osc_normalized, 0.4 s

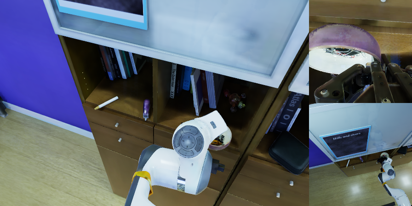R 754 -14 68, 67 -5 -74, 2 100 -5, 8. Camera 238 -19 756, 63 23 -74, 33 -94 0

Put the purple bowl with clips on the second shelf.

[0.127, -0.005, -0.104, -0.005, 0.000, 0.001, 1.00]
